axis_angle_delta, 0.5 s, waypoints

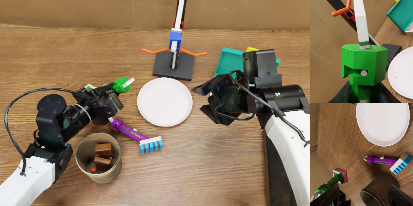R 332 -122 240, 39 57 -72, -62 -42 -66, 52. L 367 97 224, 76 -63 -17, -57 -52 -63, 24. Camera -2 -2 867, 46 -1 -89, 1 -100 1

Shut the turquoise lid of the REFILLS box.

right position: 11.2 -12.8 -1.0; rotation: -0.90 -0.36 0.27 47.1; gripper: 6.0
left position: 5.7 12.3 0.5; rotation: -0.67 0.02 0.74 40.5; gripper: 0.0
